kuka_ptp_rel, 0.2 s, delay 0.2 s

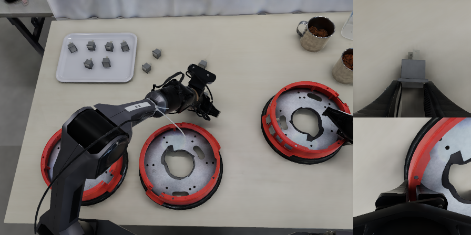R joints -16 103 -53 0 45 23, 282 -377 56, -3 -1 -100, 62 78 -3, 9. L joints -37 126 -78 7 20 -10, 403 9 18, 39 -22 -89, -53 -85 -2, 23. Camera 0 1 853, 38 8 -92, 6 -100 -7

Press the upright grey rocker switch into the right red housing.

R: GRIP(0.0)
L: PTP_REL {A1 -1.44, A2 -1.64, A3 -1.48, A4 0.16, A5 3.45, A6 -0.89}
L: GRIP(16.8)
